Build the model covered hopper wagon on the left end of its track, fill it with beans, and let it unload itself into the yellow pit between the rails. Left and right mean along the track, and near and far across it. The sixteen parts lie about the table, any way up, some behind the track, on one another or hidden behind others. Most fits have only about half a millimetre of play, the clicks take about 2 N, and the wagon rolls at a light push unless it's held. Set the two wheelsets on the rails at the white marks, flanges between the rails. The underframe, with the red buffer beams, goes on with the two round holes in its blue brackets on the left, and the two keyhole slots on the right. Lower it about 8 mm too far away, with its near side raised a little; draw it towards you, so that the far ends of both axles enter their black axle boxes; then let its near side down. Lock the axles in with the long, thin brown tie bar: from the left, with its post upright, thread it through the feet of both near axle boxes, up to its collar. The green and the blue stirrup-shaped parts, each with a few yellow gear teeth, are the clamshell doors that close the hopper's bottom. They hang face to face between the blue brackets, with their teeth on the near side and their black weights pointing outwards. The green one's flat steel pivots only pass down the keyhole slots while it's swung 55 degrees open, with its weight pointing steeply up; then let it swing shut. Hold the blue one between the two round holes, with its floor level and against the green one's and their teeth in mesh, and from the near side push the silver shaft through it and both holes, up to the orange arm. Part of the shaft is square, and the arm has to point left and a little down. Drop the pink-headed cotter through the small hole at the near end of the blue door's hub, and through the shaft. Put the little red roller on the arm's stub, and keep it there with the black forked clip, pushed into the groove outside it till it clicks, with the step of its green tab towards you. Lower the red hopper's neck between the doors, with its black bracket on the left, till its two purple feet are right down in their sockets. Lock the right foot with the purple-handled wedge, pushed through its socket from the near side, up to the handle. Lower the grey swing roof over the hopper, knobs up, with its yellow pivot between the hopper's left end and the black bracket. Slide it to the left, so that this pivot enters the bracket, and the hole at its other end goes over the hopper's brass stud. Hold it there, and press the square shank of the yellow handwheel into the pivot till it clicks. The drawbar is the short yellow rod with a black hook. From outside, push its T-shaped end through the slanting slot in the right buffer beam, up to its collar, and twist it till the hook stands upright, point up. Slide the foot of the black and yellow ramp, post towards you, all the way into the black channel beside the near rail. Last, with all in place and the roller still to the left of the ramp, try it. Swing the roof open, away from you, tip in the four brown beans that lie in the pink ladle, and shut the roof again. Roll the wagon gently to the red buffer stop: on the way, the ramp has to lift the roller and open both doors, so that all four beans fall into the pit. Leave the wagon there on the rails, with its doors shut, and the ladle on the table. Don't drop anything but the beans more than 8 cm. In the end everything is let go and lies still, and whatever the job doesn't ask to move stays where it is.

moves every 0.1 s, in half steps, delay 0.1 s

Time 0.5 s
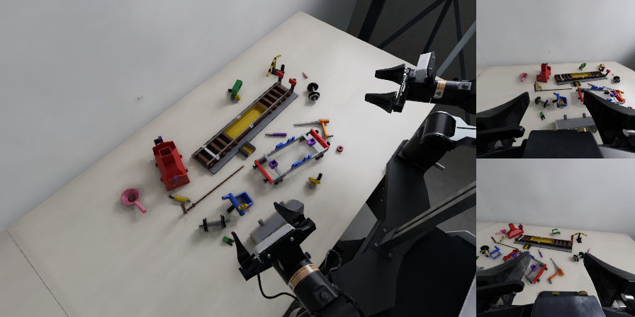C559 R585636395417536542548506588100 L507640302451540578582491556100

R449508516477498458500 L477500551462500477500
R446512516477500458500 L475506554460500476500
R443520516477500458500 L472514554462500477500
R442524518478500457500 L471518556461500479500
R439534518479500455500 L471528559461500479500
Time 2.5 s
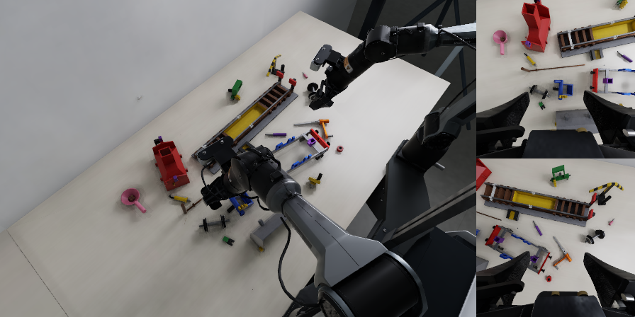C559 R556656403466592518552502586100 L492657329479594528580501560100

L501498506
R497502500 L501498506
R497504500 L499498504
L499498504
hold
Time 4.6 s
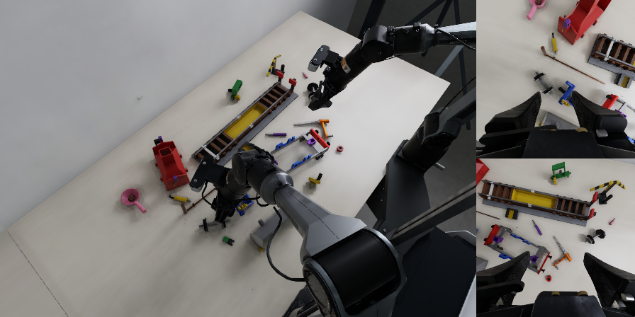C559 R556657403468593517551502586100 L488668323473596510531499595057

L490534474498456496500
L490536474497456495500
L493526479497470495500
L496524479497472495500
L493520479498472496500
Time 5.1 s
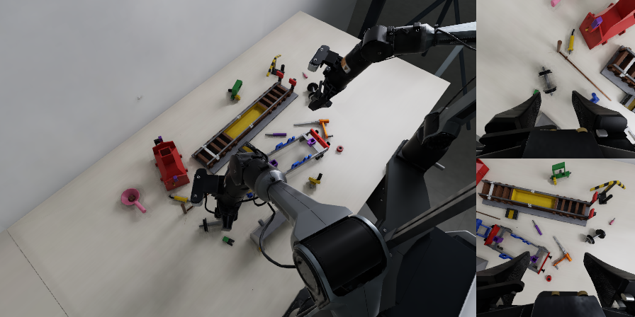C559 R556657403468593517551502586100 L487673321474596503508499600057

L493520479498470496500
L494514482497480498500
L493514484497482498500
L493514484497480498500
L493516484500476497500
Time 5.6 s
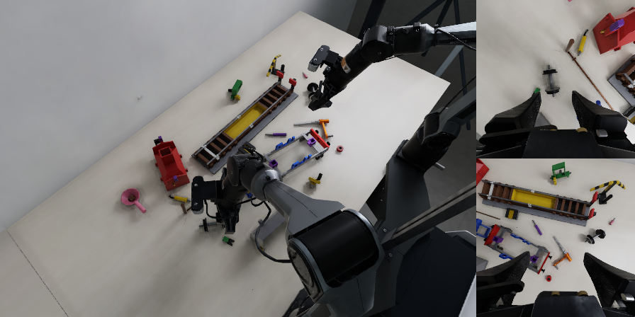C559 R556657403468593517551502586100 L487676319475597499493500600057

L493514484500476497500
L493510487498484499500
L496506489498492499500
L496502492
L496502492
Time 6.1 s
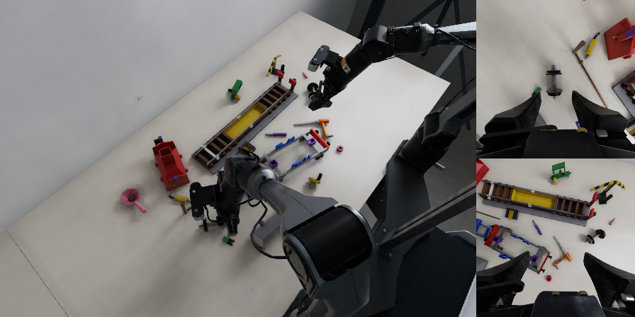C559 R556657403468593517551502586100 L486678318476597496482500598057

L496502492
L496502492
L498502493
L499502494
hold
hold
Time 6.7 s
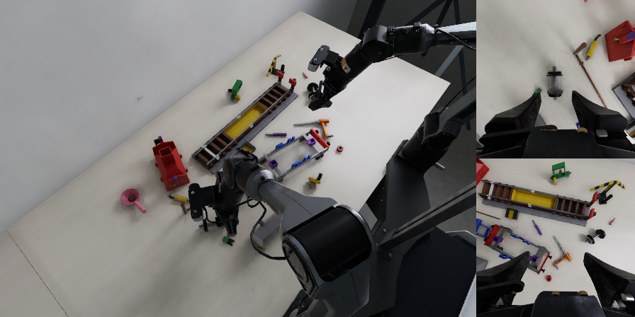C559 R556657403468593517551502586100 L485678318476597496481500598057

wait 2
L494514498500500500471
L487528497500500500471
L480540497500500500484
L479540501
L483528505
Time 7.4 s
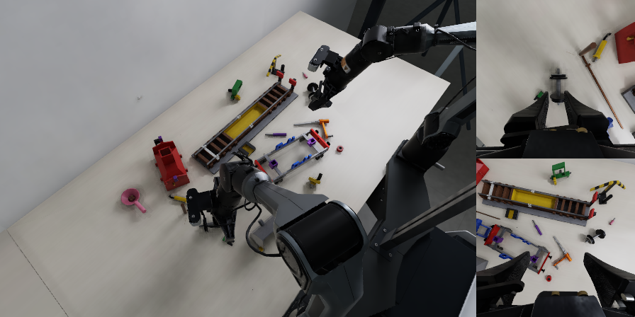C559 R556657403468593517551502586100 L483683315478597493480503598029

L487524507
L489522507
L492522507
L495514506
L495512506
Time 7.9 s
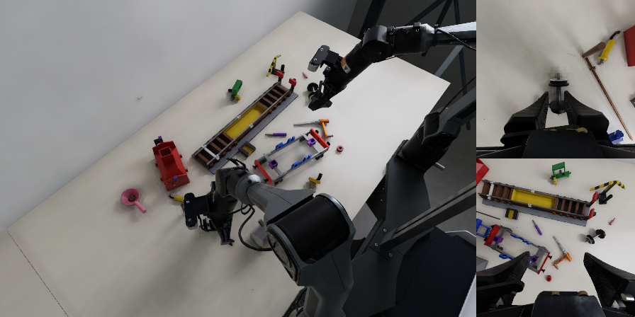C559 R556657403468593517551502586100 L482688315477597493481503598029

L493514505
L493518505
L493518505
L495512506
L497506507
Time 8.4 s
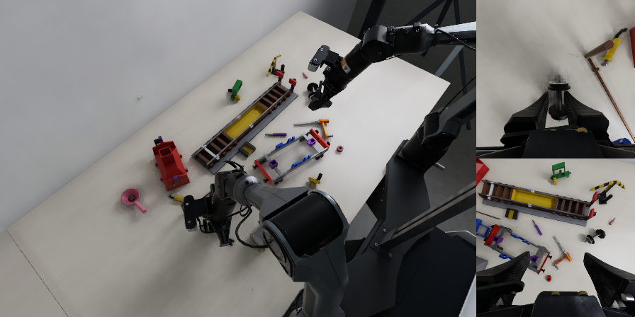C559 R556657403468593517551502586100 L481690315477597493481503598029

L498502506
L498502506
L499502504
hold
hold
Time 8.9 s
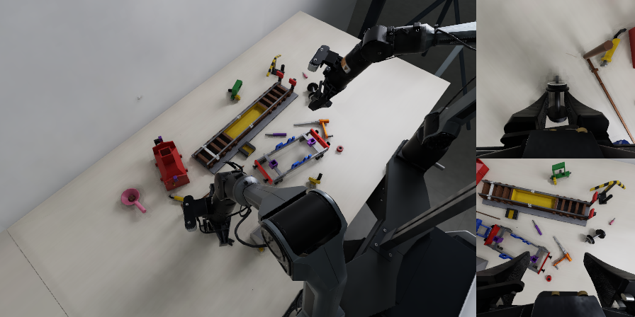C559 R556657403468593517551502586100 L481691316477597495481501598029

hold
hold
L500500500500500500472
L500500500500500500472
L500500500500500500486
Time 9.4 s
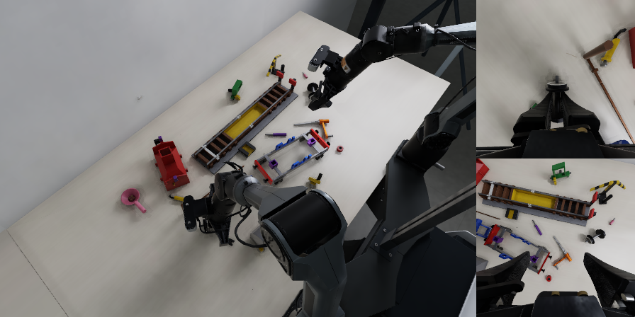C559 R556657403468593517551502586100 L481691316477597495481501598013

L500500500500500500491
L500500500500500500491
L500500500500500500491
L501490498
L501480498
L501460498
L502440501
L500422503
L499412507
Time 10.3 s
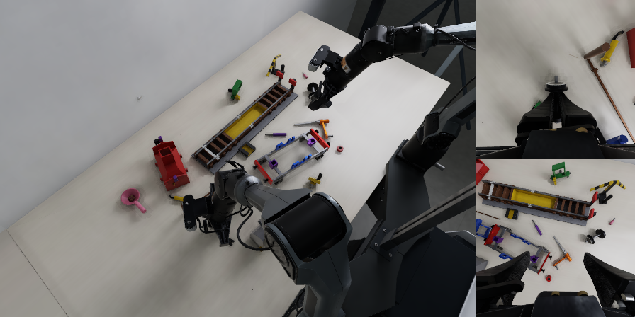C559 R556657403468593517551502586100 L481686315477597493481503598010

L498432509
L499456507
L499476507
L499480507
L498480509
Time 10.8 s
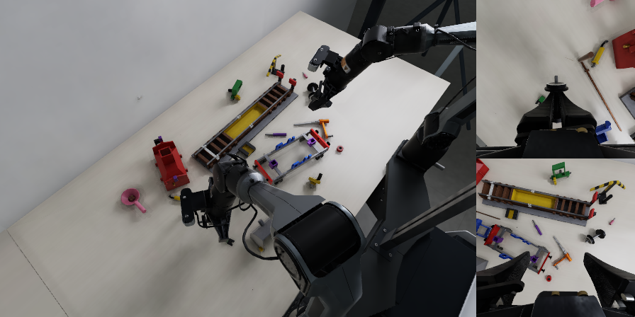C559 R556657403468593517551502586100 L481680315477597493481503598010

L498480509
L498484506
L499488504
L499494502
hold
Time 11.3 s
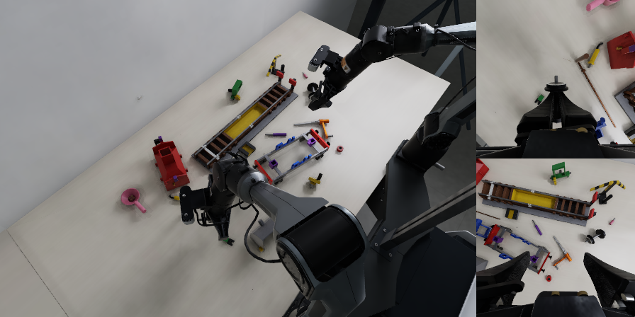C559 R556657403468593517551502586100 L481677316477597495481501598010

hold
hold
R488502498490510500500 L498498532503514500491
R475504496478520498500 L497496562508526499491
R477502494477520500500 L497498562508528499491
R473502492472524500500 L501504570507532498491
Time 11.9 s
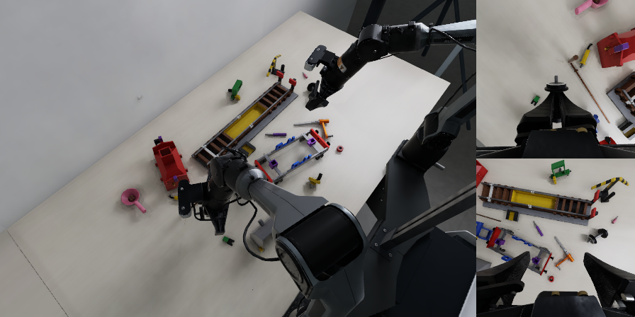C559 R553657403469594514555505583100 L480676320477597499487498599010

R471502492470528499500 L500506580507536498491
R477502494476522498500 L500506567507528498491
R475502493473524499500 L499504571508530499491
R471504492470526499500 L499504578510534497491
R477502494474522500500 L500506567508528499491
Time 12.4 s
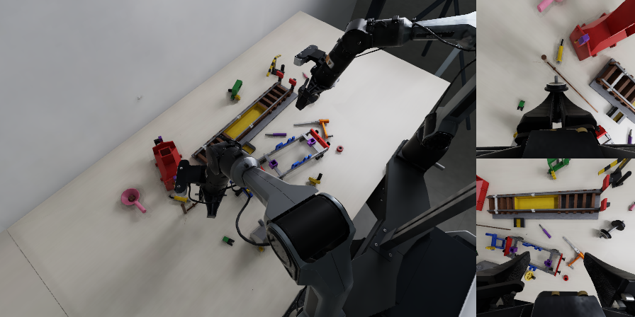C559 R547659401472596501568519571100 L478675334480598509509493599010

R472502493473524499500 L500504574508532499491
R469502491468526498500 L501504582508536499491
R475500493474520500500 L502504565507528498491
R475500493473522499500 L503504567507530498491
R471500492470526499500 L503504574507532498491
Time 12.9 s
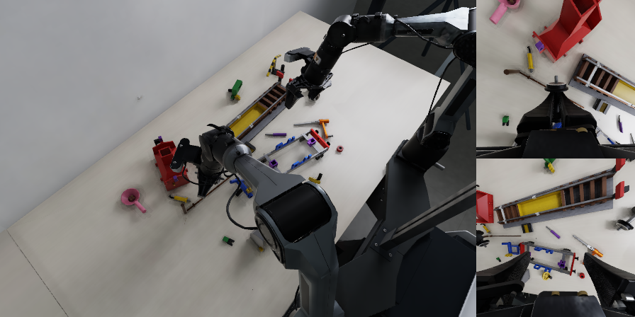C559 R542660400472596490577528557100 L477675346483597518527487595010

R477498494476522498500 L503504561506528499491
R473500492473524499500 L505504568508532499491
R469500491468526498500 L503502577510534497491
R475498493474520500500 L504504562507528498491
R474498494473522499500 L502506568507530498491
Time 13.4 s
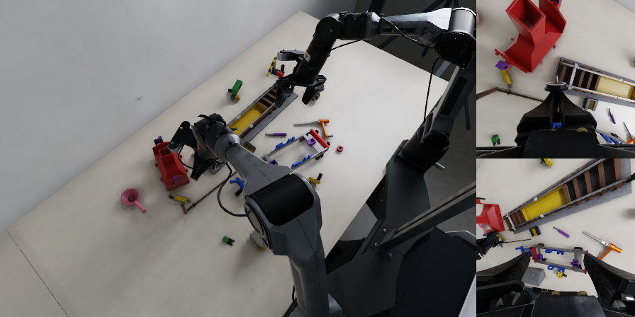C559 R535661398471593477586536537100 L476674361490596527548481586010

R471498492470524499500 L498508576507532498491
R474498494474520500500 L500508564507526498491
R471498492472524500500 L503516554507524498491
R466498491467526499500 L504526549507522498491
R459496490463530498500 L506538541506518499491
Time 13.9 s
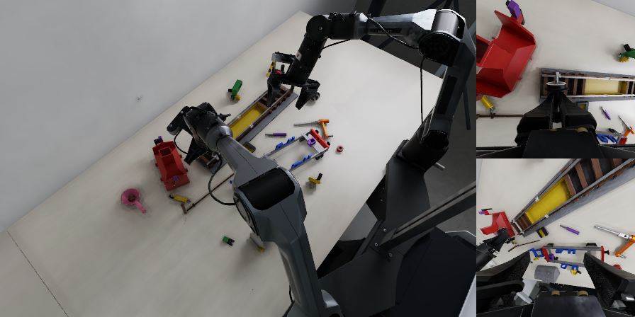C559 R530662397468589468590539520100 L475675371496595532560477576010

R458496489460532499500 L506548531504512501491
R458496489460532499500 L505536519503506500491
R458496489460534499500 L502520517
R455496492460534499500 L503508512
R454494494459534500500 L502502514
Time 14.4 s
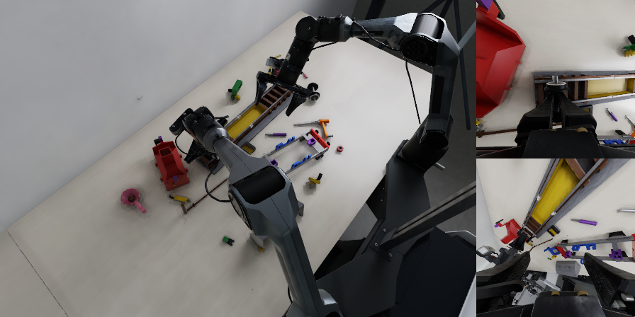C559 R522663395461580454592539490100 L476682374499595532565476572010

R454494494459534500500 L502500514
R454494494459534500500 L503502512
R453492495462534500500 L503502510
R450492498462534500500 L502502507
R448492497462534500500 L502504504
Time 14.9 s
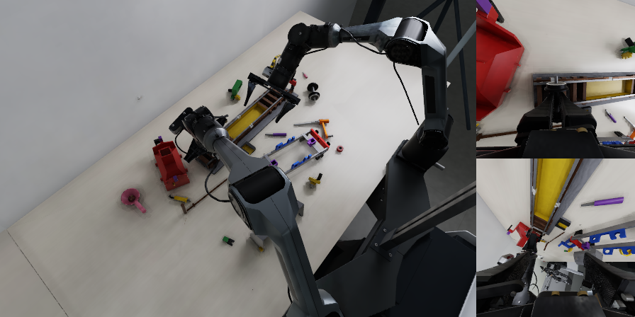C559 R513665391452566443587528459100 L475682375499594534565475572010

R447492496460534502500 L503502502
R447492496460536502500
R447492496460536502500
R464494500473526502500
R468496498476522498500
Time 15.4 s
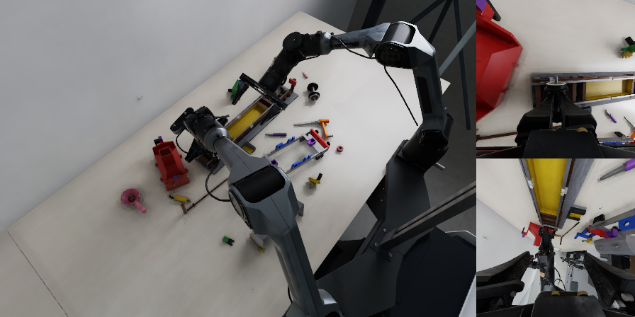C559 R504665390439554441576517437100 L476682375499594534565475572010

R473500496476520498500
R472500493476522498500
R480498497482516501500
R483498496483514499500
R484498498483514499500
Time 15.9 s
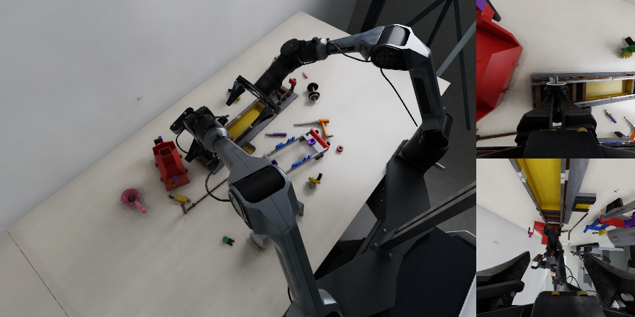C559 R499665389433546442568507427100 L476682375499594534565475571010

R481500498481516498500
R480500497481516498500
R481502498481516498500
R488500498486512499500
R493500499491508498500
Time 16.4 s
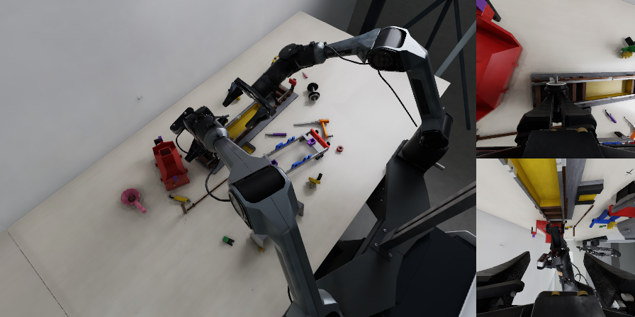C559 R496666388428541444562499421100 L476682375499594534565475571010

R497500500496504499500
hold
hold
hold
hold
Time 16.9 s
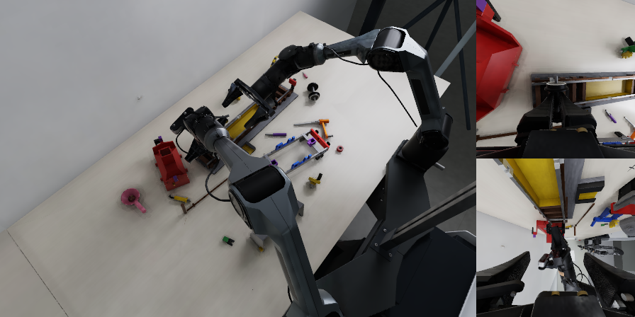C559 R495666388428541444561498421100 L476682375499594534565475571010

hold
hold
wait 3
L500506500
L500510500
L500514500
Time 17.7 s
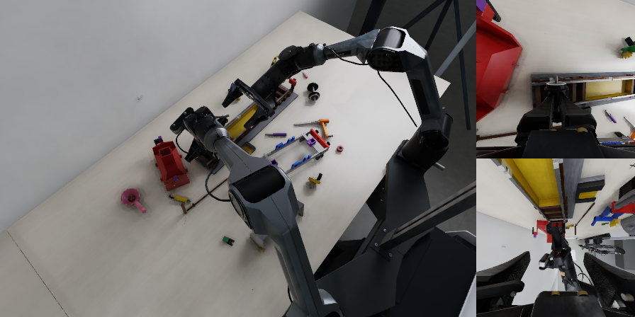C559 R495666388428540444560497420100 L476682376499594534565475571010

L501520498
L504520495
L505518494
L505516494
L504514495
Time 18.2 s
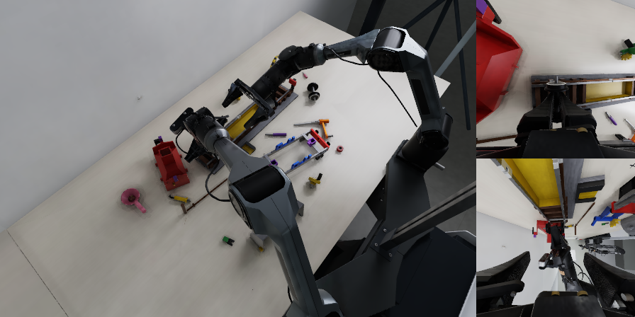C559 R495666388428540444560497420100 L475682376498594535565475572010

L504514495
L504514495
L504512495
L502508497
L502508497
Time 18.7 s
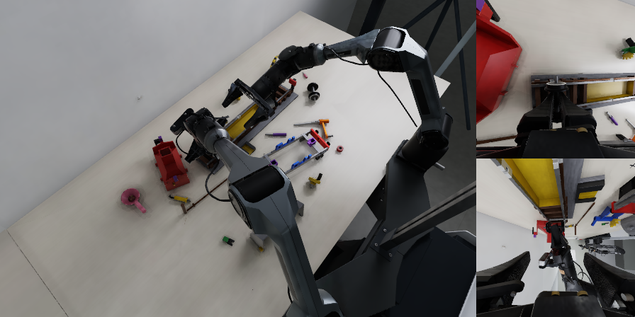C559 R495666388428540444560497420100 L475683376498594535565475571010

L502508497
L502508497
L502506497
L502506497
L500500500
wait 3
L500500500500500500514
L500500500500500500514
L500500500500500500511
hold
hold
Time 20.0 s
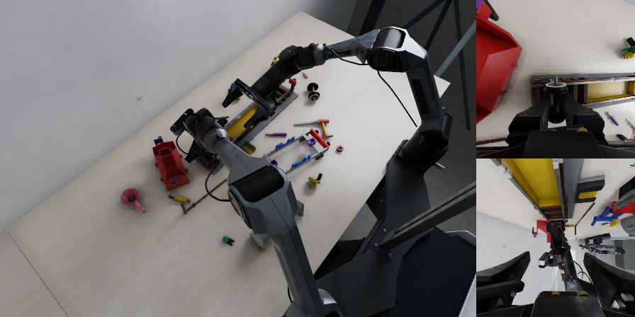C559 R495666388428540444560497420100 L475684376498594534565475571022

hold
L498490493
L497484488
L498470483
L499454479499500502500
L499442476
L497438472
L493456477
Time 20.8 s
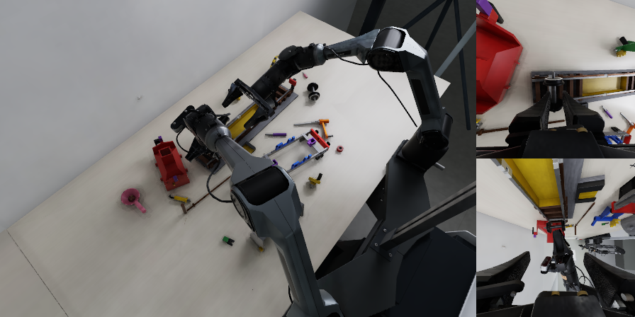C559 R495666388428540444560497420100 L477676374499594535566474570022

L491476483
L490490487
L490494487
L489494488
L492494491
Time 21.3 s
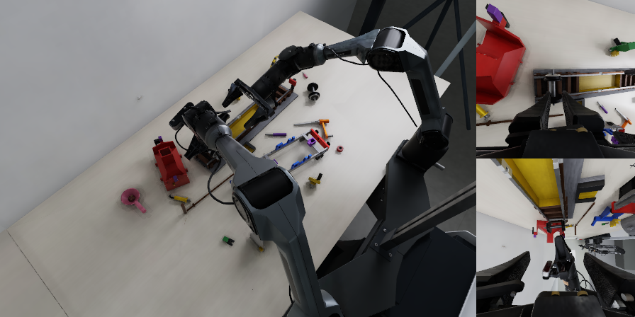C559 R495666388428540444560497420100 L477674372499594534566475571022

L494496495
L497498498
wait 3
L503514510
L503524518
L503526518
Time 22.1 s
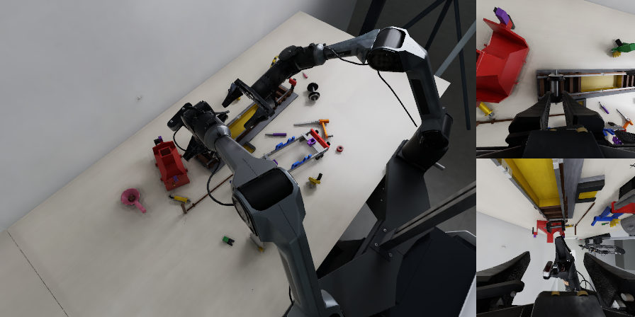C559 R495666388428540444560497420100 L476674372499594534566475571022

L502532520503500500500
L499532520
L501530521
L503526518
L506524518
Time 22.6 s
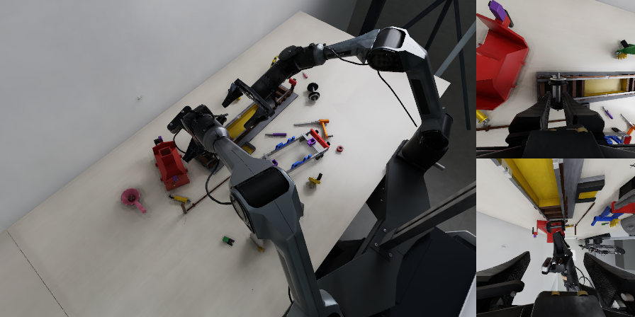C559 R495666388428540444560497420100 L475678373498594534565476572022

L505522519
L505522522
L505524522
L507520521
L506514518
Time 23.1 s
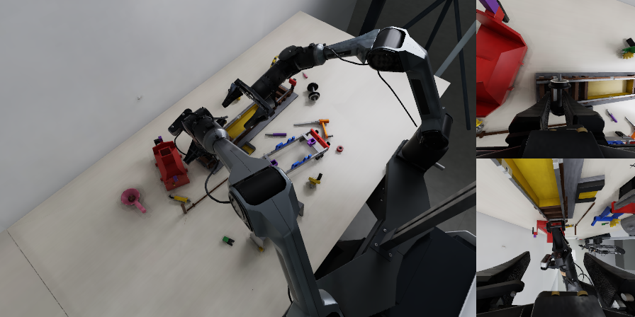C559 R495666388428540444560497420100 L475682373498594533565476572022

L507508516
L506506515
L506506515
L506504512
L505504509
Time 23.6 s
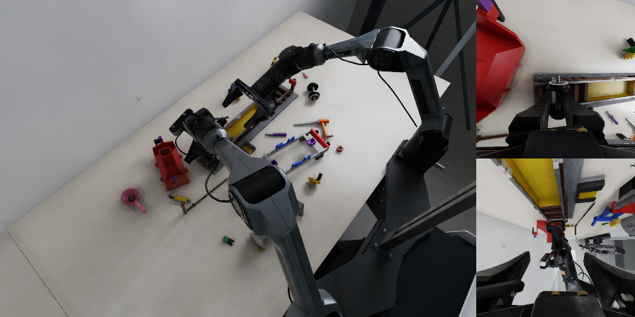C559 R495666388428540444560497420100 L475683375498594534565475572022

L502502504
hold
hold
hold
L498500499500500500478
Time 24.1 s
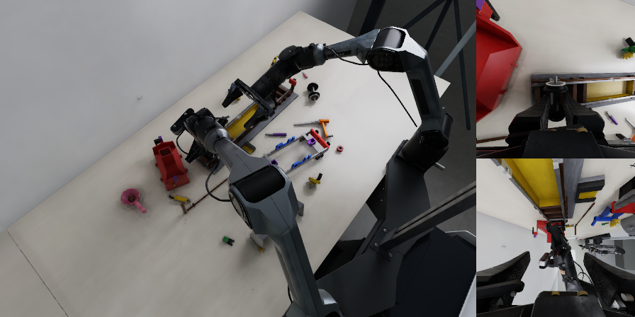C559 R495666388428540444560497420100 L476683376498594535565475571022

L500500500500500500478
L500500500500500500491
L498500499500500500491
L498500499500500500491
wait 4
L499500494493500497491
L497498490486502492491
L499498489486502492491
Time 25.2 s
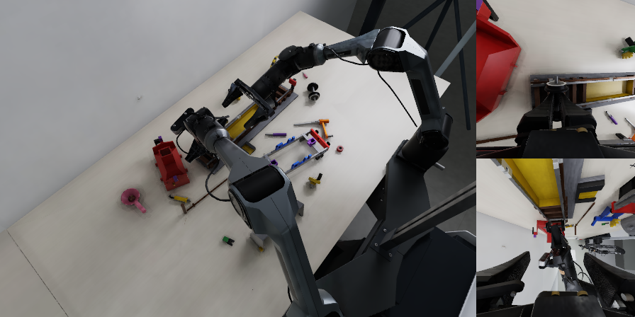C559 R495666388428540444560497420100 L476683376500594533566475571010

L500500487488500496491
L497500488493498499491
L495496491
L496496492
L496494492
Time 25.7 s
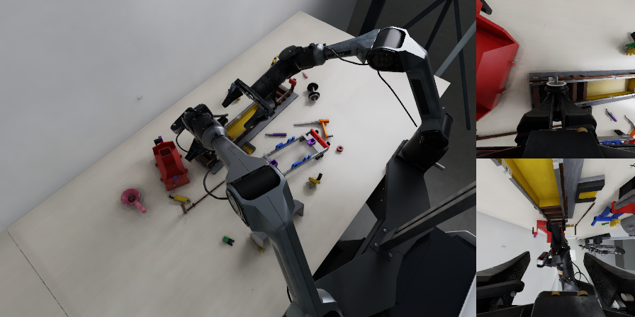C559 R495666388428540444560497420100 L476684376503595530566476572010

L496496492
L498496493
L497496495
L498496496
L498496499
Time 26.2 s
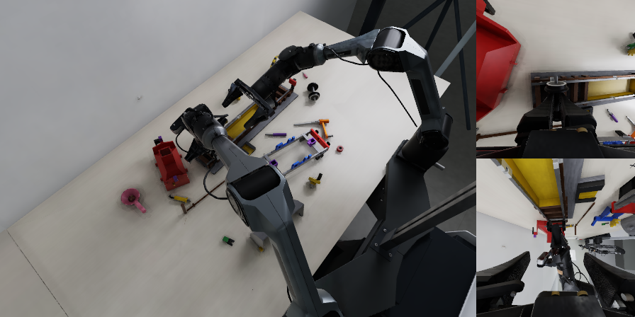C559 R495666388428540444560497420100 L476684375502596529565477572010

L498496499
L500496500
hold
hold
hold
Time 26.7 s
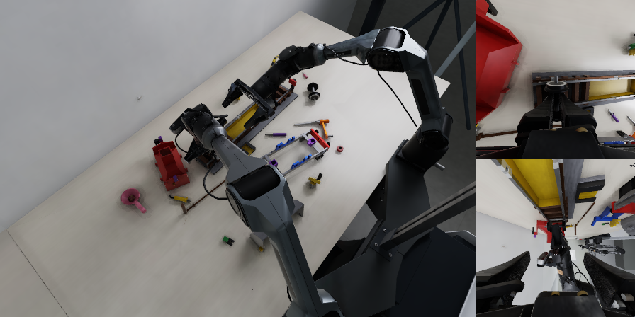C559 R495666388428540444560497420100 L476683375502596529566477572010

L503500502
L505504507
L506504505
L506504505
L503504505
L503504505
L505504504
L503504505
L502504504
L500504503
L500504503
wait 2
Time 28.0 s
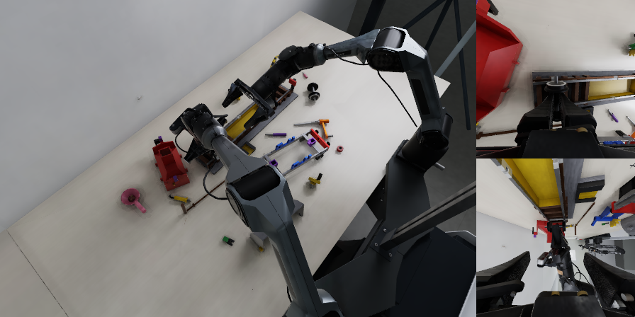C559 R495666388428540444560497420100 L476683375502596528565477573010

hold
hold
L502500501502502501514
L502500501502502501514
L502500501502502501511
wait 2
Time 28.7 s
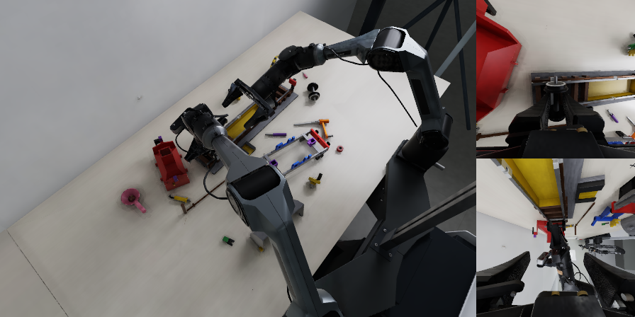C559 R495666388428540444560497420100 L476684375501596529565477572022

hold
L497492495
L495482491
L496468486
L499458482
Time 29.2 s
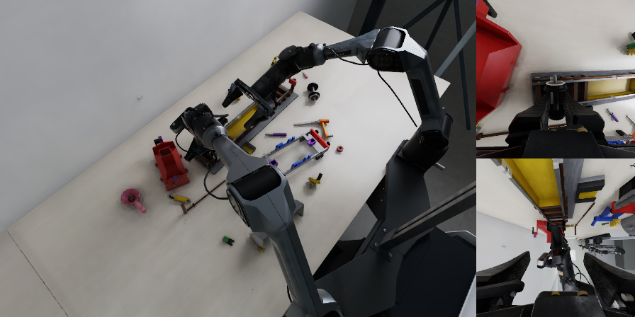C559 R495666388428540444560497420100 L476682375501596529566477571022

L499452476
L497450472
L496468476
L497486482
L497498488
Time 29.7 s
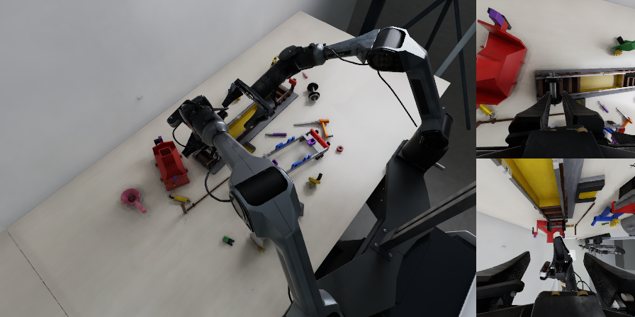C559 R495666388428540444560497420100 L476673373501595531567477571022

L497502490
L497504490
L497502490
L496502492
L497502495
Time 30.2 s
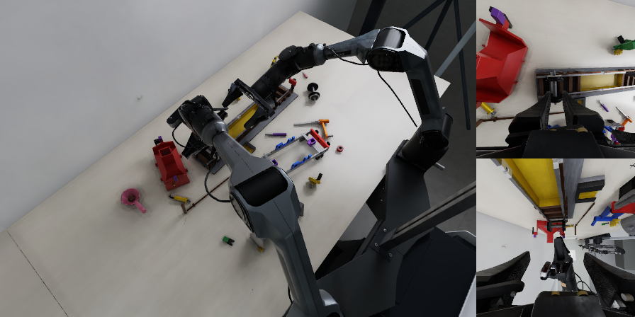C559 R495666388428540444560497420100 L476673372501596530566477571022

hold
hold
hold
hold
R525506517512496497460
R549512534526490493460
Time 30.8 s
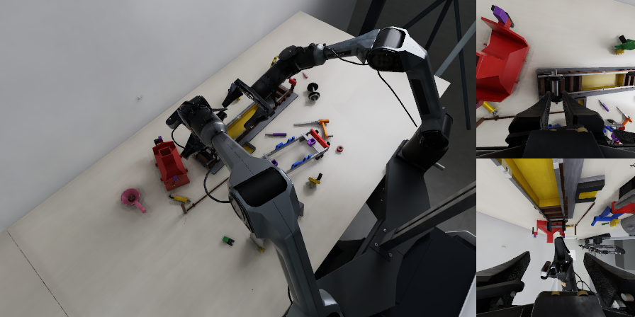C559 R496666388428541444560497420086 L476673372502596529566477571022

R546512532525490494470
R554514541530488491490
R564516541536486490500
R576518546541484487500
R578520552546484488500
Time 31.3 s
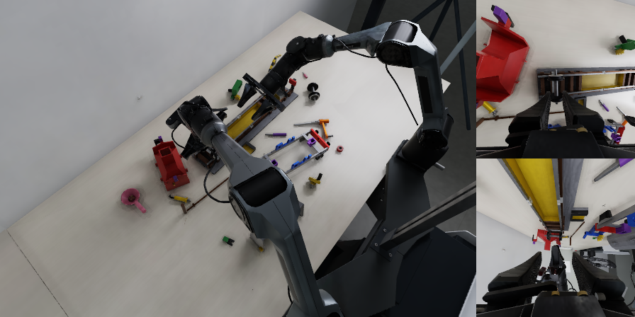C559 R507668396436557449567509426057 L476673372502596529566477571022

R579520555546482488500
R579522555546482488500
R577522557546482488500
R577522557546484488500
R577520557546484488500
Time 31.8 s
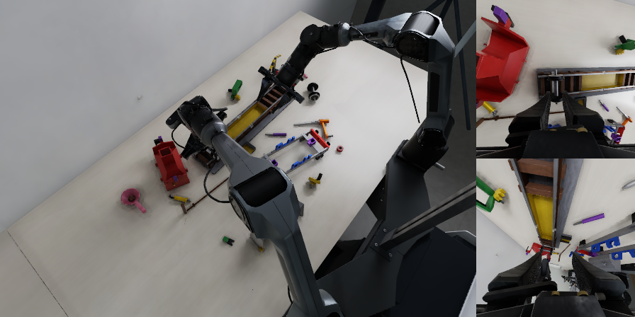C559 R521671404446574459576521438057 L476673372502596529566477571022

R579520558546482488500
R579520561546482488500
R579520561546482488500
R578518560547482486500
R578518560548482487500
